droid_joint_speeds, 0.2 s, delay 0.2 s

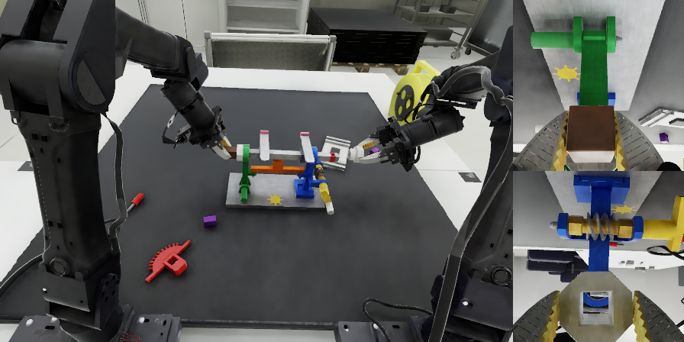R joints -14 123 90 -80 -56 61, 365 -220 140, 2 85 -53, -100 -1 -5, 37. L joints -8 112 85 -57 32 -103, 362 105 132, -1 -55 -84, 100 0 -1, 22. Camera -155 38 522, 76 -1 -65, 2 -100 4

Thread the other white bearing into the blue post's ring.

[0.01, -0.01, -0.01, 0.01, -0.01, 0.01, 1.00, 0.00, 0.00, 0.00, 0.00, 0.00, 0.00, 1.00]
